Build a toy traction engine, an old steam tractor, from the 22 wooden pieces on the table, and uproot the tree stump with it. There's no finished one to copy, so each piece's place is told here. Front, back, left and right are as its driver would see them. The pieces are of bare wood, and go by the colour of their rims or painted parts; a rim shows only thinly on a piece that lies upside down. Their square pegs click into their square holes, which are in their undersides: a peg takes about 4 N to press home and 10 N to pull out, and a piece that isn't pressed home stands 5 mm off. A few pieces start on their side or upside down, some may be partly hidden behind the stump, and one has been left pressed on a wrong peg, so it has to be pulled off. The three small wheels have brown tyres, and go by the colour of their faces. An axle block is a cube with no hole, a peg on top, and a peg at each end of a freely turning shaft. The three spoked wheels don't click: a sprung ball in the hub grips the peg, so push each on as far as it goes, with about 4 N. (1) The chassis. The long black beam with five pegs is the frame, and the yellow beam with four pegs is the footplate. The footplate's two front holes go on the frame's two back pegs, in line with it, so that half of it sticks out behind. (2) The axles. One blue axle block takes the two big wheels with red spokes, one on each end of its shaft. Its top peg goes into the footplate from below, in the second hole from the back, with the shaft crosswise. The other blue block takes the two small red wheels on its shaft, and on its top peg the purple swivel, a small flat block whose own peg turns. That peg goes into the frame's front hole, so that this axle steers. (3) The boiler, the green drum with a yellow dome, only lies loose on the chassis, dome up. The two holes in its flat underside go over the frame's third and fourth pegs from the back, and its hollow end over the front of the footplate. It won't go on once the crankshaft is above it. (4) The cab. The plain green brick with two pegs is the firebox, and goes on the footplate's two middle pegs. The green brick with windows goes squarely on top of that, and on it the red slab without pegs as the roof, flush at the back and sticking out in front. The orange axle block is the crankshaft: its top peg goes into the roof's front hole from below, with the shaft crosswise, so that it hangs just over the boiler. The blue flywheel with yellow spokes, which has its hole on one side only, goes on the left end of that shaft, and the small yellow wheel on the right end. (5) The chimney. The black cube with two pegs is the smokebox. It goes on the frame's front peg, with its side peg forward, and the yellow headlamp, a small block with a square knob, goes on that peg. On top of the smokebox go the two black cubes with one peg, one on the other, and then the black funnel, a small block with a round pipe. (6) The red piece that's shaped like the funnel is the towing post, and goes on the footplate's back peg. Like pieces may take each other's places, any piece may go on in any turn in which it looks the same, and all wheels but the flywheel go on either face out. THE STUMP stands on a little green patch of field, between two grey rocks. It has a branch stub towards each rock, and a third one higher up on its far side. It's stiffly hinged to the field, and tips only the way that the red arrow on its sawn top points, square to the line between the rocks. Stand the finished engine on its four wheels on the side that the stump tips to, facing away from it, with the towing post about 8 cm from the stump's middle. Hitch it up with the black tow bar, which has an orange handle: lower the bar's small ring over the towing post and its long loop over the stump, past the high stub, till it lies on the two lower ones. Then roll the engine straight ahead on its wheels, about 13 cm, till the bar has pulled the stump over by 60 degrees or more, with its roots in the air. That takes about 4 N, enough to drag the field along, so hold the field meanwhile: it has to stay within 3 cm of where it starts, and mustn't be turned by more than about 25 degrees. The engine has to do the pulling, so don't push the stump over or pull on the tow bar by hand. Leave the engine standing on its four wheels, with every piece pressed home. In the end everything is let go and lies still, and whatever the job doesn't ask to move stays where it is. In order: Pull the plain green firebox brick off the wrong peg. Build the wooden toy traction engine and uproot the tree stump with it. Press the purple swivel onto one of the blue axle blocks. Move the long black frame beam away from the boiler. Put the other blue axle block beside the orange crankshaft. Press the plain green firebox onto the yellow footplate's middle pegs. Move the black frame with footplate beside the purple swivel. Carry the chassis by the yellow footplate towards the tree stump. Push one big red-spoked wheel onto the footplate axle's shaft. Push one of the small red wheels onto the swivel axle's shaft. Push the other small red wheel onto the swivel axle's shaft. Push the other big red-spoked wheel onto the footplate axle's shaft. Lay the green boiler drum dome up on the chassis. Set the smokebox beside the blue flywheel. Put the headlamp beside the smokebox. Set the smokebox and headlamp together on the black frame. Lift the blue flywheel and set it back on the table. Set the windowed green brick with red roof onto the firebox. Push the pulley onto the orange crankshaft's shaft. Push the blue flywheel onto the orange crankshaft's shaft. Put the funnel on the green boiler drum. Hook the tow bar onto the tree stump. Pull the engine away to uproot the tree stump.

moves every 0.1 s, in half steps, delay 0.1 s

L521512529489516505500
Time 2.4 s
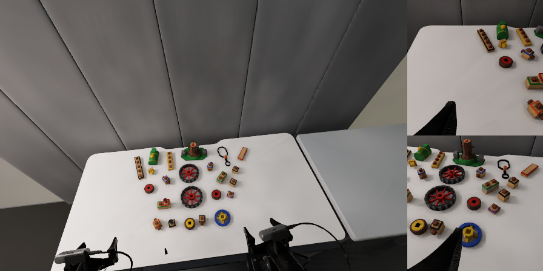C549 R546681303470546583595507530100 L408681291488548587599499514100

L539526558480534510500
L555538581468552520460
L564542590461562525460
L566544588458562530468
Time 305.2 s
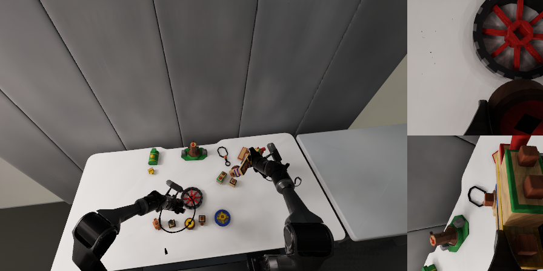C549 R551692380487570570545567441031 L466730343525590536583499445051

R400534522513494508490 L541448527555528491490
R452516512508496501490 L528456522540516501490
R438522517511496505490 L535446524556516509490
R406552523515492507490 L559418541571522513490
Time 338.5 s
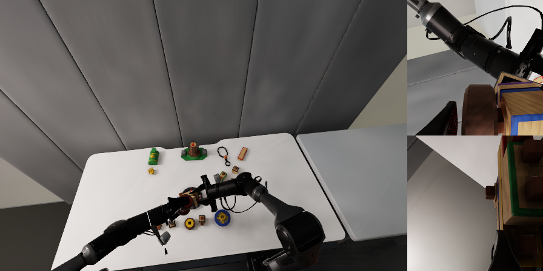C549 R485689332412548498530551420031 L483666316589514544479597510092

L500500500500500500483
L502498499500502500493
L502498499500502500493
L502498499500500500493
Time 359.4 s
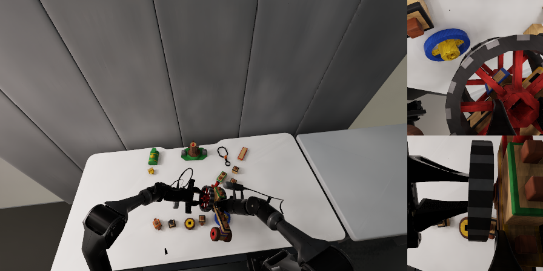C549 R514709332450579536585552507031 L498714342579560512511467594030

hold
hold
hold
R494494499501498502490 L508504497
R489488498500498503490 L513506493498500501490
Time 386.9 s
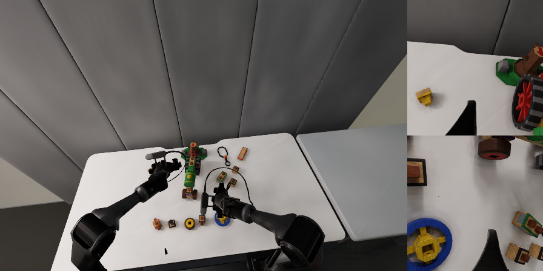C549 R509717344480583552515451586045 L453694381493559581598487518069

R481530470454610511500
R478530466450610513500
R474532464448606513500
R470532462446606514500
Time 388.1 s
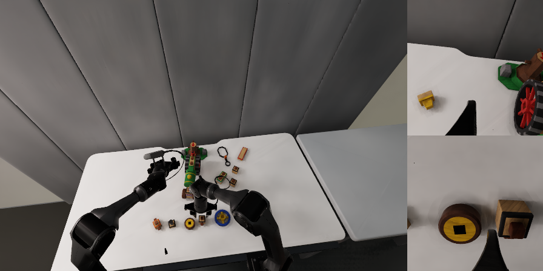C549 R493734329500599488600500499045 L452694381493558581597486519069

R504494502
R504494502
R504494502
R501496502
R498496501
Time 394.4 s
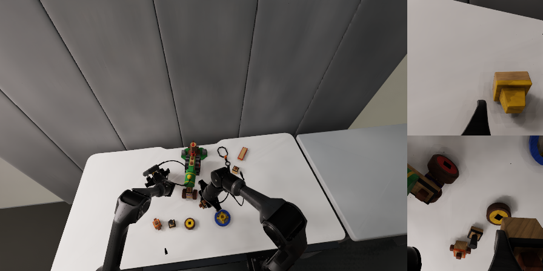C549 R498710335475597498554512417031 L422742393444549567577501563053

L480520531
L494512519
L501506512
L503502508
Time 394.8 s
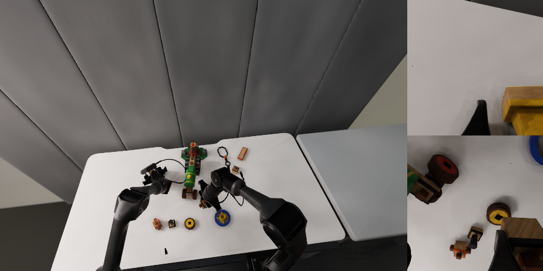C549 R498710335475597498554512417031 L418745397445550567578501563053

L502502506
L502502506
L502502506
L501502504500502500460
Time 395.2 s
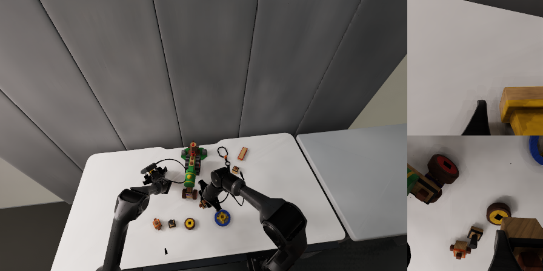C549 R498710335475597498554512417031 L418745397446550567578501562053

L501502502500502500460
L500500500500500500461
L500500500500500500469
L500500500500500500469
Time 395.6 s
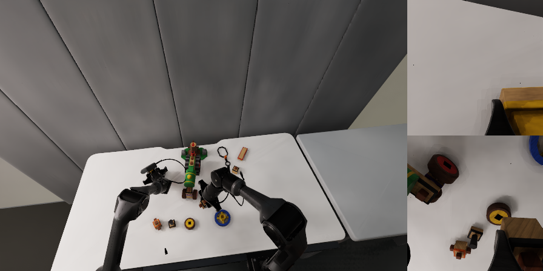C549 R498710335475597498554512417031 L418745398446550568579501562031

L500500500500500500469
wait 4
R515530487480518507490 L502484499
R530562474462532515490 L503468498
R542582463451542518490 L507460495
R541588461451540518490 L508454494500502500490
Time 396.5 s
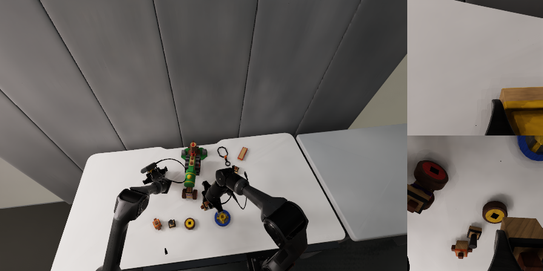C549 R501714332470595489543504410031 L418743398446550568579502561031

R526562474469524512490 L529426472497518500490
R512534486485512506490 L550400452493534500490
R503518493 L578386427487554499490
R503514493 L600384414484570502490
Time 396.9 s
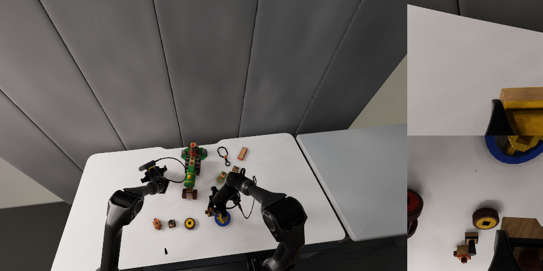C549 R505721329461590480530492405031 L422732393454552572585503553031

R505516494 L617404395481584501490
R505516494 L626422383480590502490
R504512495 L630442375478596501490
R502508496 L631454370481598501490
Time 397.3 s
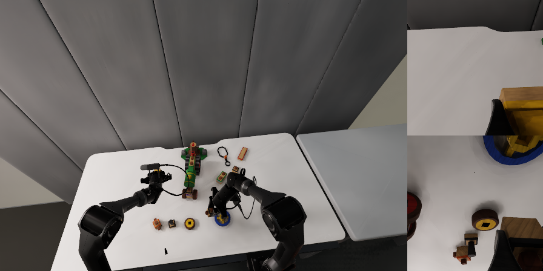C549 R505723329461590479529491405031 L440715376489560579599506510031

R500504497 L633466363483602500490
L634476360486602498490
L634488358485604496490
L634496353485604496490
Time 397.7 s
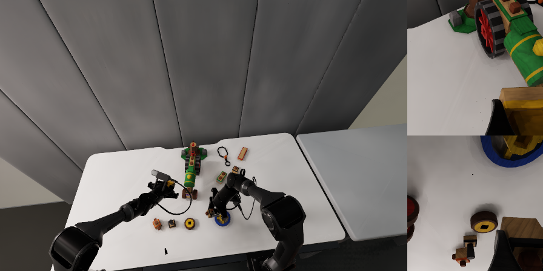C549 R505723328461590479529490405031 L461709356531567567589503455031

L631512353483604497490
L628524349482602498490
L606542373483586500490
L584556398485570503490
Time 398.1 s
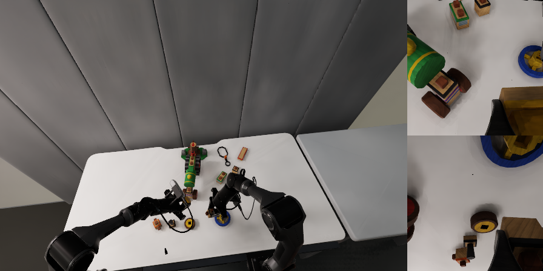C549 R505723328461590479529490405031 L481711333561572533551496414031

L558542444491542501490
L544524476494518499490
L542510497496504498490
L545508505
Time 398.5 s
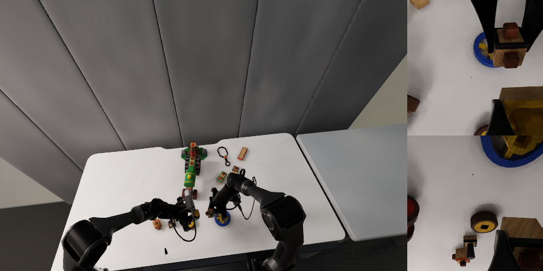C549 R505723328461590479529490405031 L489719324565575514529493405031

L533504506
L518502502
L510500500
L507498500
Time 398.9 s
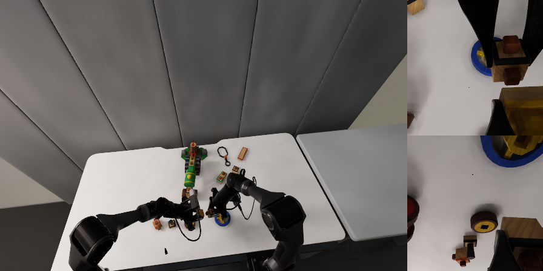C549 R505723328461590479529490405031 L493720325565575513528493404031

L507498500
L507498500
L504498499
hold
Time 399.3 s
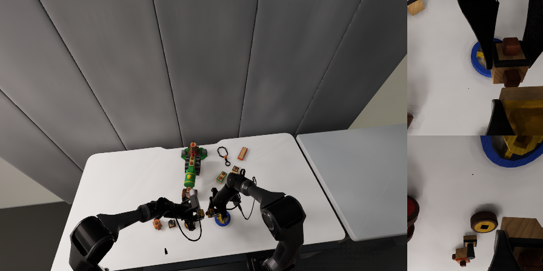C549 R505723328461590479529490405031 L494719325566574513529492405031

hold
hold
hold
L500504500
L501506502
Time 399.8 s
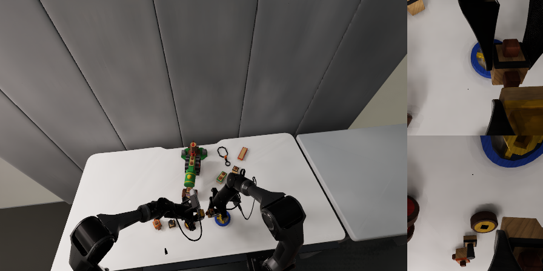C549 R505723328461590479529490405031 L494719325566574514530491405031

L504506502
L507506503
L508504501
L507502503
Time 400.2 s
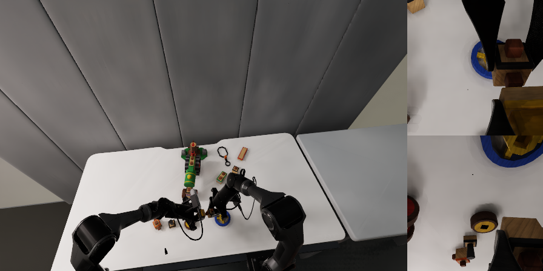C549 R505723328461590479529490405031 L495720325566574514531490405031

L507502503
L507502503
L503502500
hold
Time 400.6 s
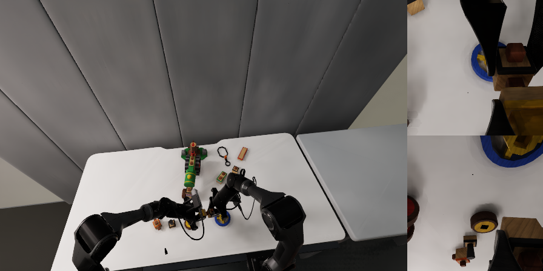C549 R505723328461590479529490405031 L496721325566574514530490405031

hold
hold
L500500500
L501500502
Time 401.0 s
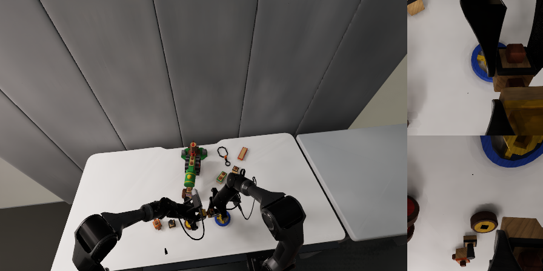C549 R505723328461590479529490405031 L496721325566574514530491405031

hold
L503500500
hold
L503502500
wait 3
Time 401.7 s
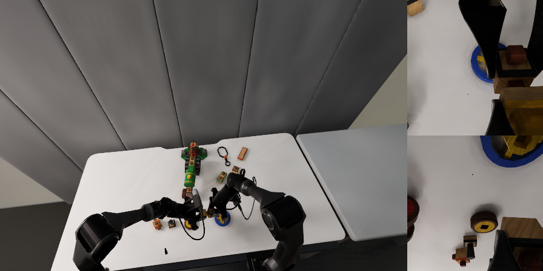C549 R505723328461590479529490405031 L497721325566574514530491405031

L503500500
hold
L504502502
L504502502
L506502501
hold
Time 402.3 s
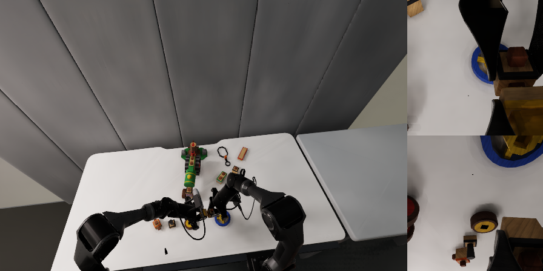C549 R505723328461590479529490405031 L497721326566574514530491405031

hold
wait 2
R496496498 L507500500499502498490
R491494494500498503490 L512500499
R488492494 L516500498500502497490
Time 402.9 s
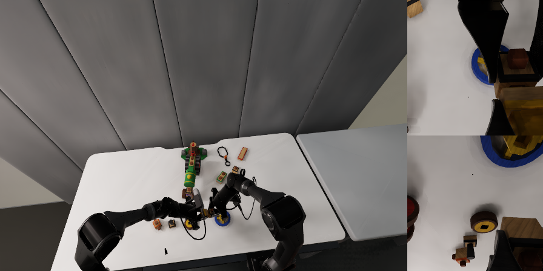C549 R505723328461590479529490405031 L498721326566574514529491405031

R488490494498498504490 L519498499499502496490
R488490494 L516498498
R488490494 L513496498
R488490494 L510496497
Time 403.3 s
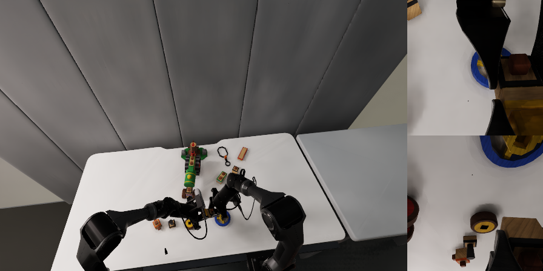C549 R505723328461590479529490405031 L499722326566574513529491405031

R488490494 L509496496
R488490494 L509496496
R489490495 L510496497
R489490495 L508496497
R489490495 L508496497
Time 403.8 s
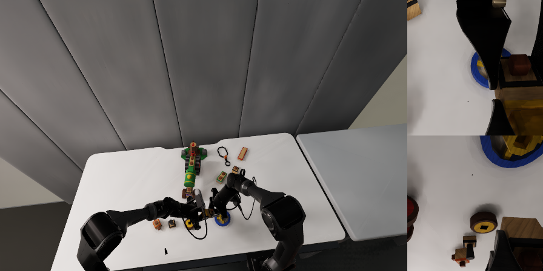C549 R505723328461590479530490405031 L499722326566574513529491405031

R489492495 L508496497
R489492495 L508496497
R489492495 L508496497
R489492495 L508496497
R492492496 L508496497
R492492496 L508496497
R492492496 L508496497
R492492496 L508496497
R492492496 L508496497
R492492496 L508496497
R499498498500500500490 L502498499
R507504503500500497490 L496500501500498497490
R506502501 L497500500500500497515
R504502502 L497500500500500500515
R504502502 L497500500500500500512
R513506508 L494502499
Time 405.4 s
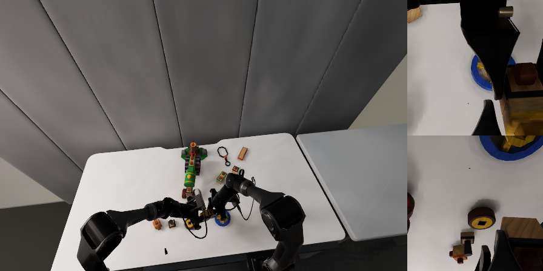C549 R504723327460589477531489405031 L500722326567573514529492405044

R519508513504502495490 L493502497
R519508513504502495490 L493502497
R515508511505502497490 L494502499
R514508510 L494502499
R511506509 L494502499
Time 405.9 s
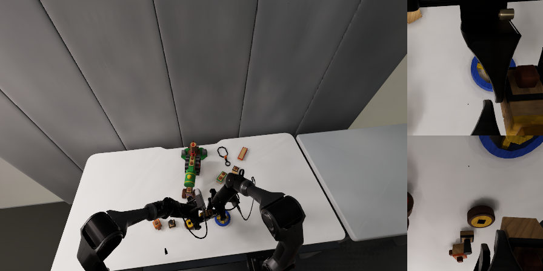C549 R504723327460589477530489405031 L500722326567573514529492405044

R508506504 L494502499
R506504501 L494502499
R503502498 L496502498
hold
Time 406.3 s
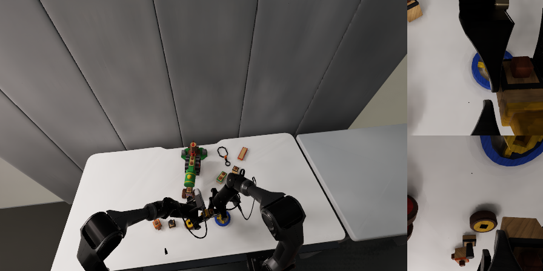C549 R505723328461590478530490405031 L499722326567573514529492405044

hold
hold
hold
L488486497
L475474496
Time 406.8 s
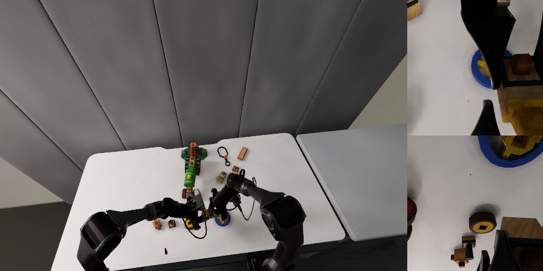C549 R505724328461590478530490405031 L499722326567573514529491405044

L461458493
L454450491
L424452525503474500500
L397456562508448501500
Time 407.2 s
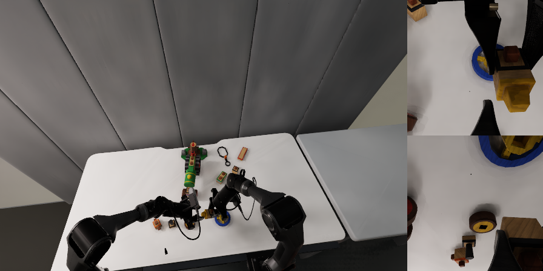C549 R505723328461590479530490405031 L492716325567573515529492405044

L379462589514414500500
L372464603520390498500
L365464606524380495500
L359460608526376491500
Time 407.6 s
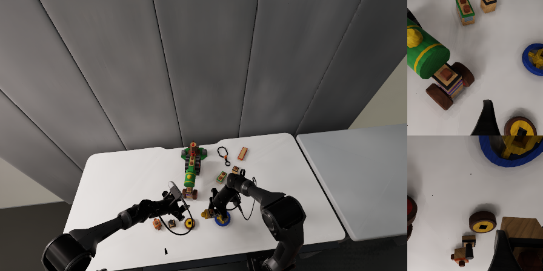C549 R505723328461590479530490405031 L474710337553571547567499426044

R493518517508476494490 L375462594521402492500
R486536535518452487490 L392466579517428493500
R481550553529422479490 L433476548512460496500
R481556556535402473490 L468482528508480497500
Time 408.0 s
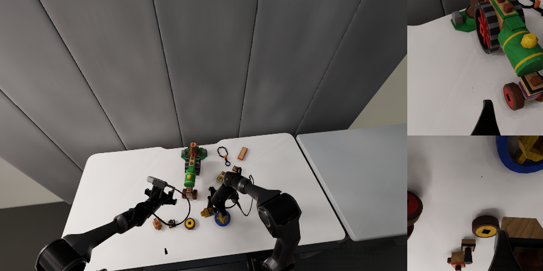C549 R504726332467592479543495410031 L456706351524564573594502467044

R480562561536398472490 L488484518506490498500
R479568567536400472490 L495486513504494499500
R487562544522434479490 L495486513504496499500
R493554522510466490490 L495486513506496501500
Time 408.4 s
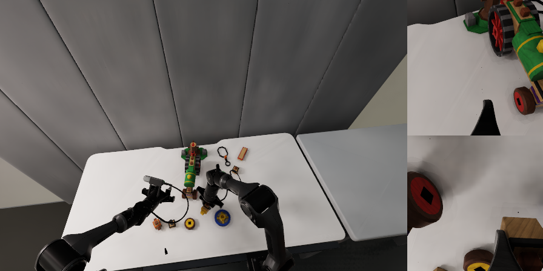C549 R501736342490599487583501444031 L453705352521563575596501472044

R496534508504488495490 L495490511
R495520506 L497494507
R495510503 L500496503
R497508502
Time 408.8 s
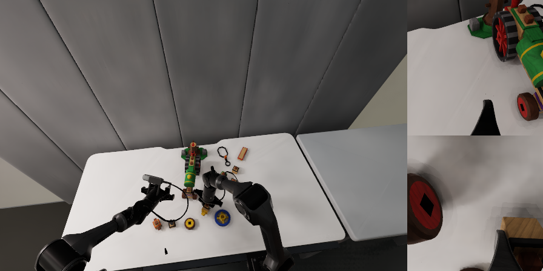C549 R500740343494599488588500452031 L452704354519561577597502474044

R497508502
R497508502
R497506502
R497502502
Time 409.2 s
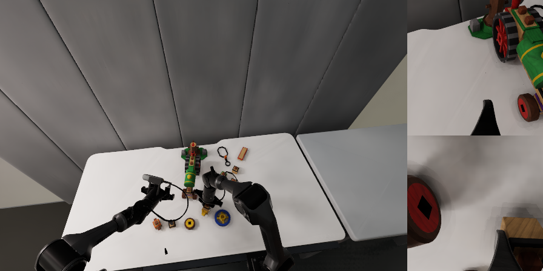C549 R500741343494599488588499452031 L452704354519561577597502474044

hold
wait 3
R501506502
R501510502
R502514503
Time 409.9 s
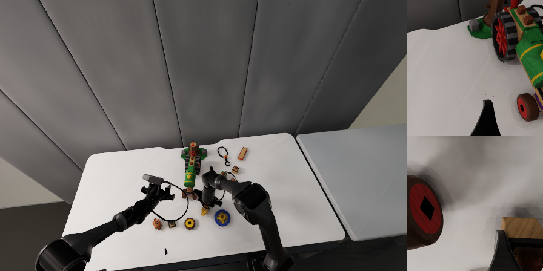C549 R500742343495599489588499453031 L453704354519561577597502474044

R502516503
R501512502
R503506500
hold
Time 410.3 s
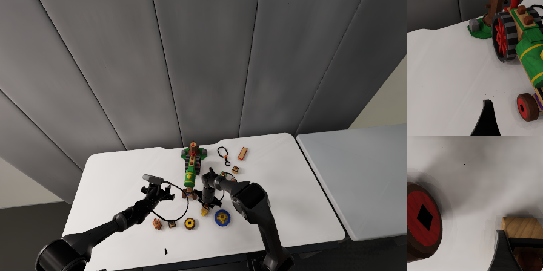C549 R500744343495599489588499453031 L453704354519561577597502474044

hold
R502500499498500501515
R502500499498500501515
R502500499500500500512
hold
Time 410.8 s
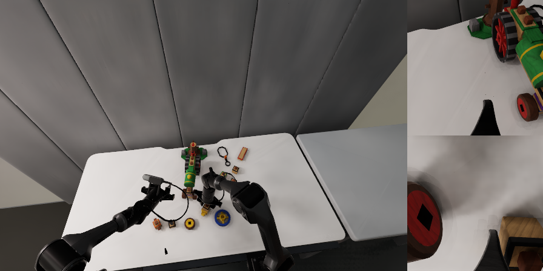C549 R500744343495599489588500453044 L453704354519561577597502474044

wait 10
R501484502
R502466503
R508448514 L537522486493514493508
R512434523503502500500 L575542471484526487508
R522424565517508500500 L614572453456546483505
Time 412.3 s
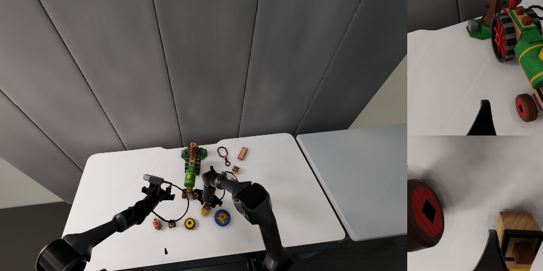C549 R501740344494599489588500453044 L455704354522561576596501472050

R533420602533512501500 L626576449447554481500
R526442582527510500500 L598568452445546492500
R529442592534512500500 L585568454444534508500
R517460562524508500500 L550558464454520518500
